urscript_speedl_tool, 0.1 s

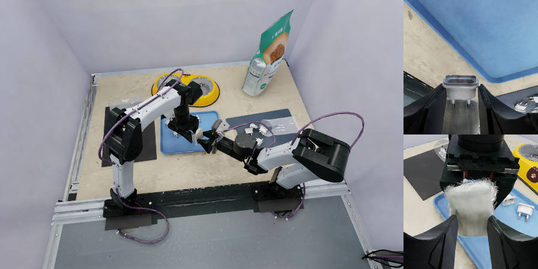R -18 742 403, -86 1 51, 51 -1 86, 34. L -56 782 430, 0 100 -10, 50 8 86, 36. Camera 889, -2 87 49, 100 2 0

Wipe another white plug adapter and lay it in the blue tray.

speedl(in_tool([-0.001, 0.000, 0.004, 0.00, 0.00, 0.00]), a=5) # right
rq_move(255) # right
speedl(in_tool([-0.014, 0.011, -0.175, -0.53, -0.07, 0.03]), a=5) # left
rq_move(255) # left
